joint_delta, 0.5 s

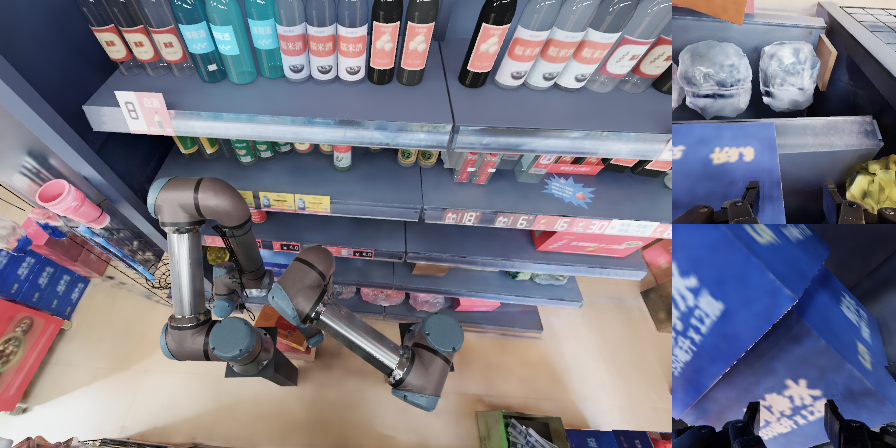R joints 148 -17 105 -79 118 53, 334 246 -586, 86 50 -13, 24 -62 -74, 54. L joints 87 -42 144 -56 83 185, 359 443 -543, 70 7 -71, 3 99 13, 54. Camera -196 -11 729, 55 1 -83, -2 -100 -2

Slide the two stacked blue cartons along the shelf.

R480498498501480498499 L496494480527496497501
